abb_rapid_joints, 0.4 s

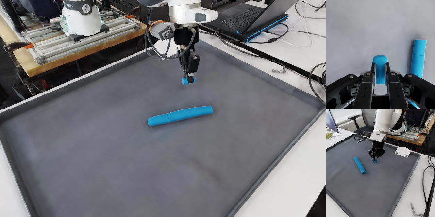R joints 31 26 -22 -135 -20 178 -32, 568 79 57, 32 -11 -94, 84 -42 33, 16. Camera 926 -347 478, -53 46 -71, 65 76 1
MoveAbsJ [30.6,25.8,-22.4,-135.2,-20.3,177.7,-32.0], vmax, fine, tool0;
g_MoveTo 16.4;

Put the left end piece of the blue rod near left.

MoveAbsJ [25.9,17.7,-19.1,-144.4,-20.7,174.9,-37.1], vmax, fine, tool0;
g_MoveTo 0.4;
